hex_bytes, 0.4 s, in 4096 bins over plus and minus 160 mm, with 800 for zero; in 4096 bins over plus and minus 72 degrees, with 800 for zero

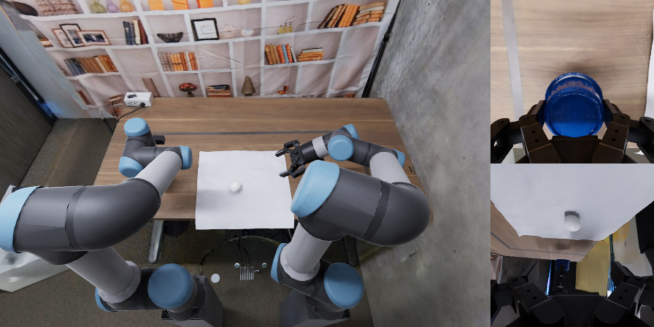R 129 877 595, -83 56 -6, 11 6 -99, 85. L -365 952 602, 0 100 0, 100 0 0, 63. Camera 1062, 0 82 57, 100 1 0

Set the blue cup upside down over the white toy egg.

84973493C852740884003730D4A807800800800B9D
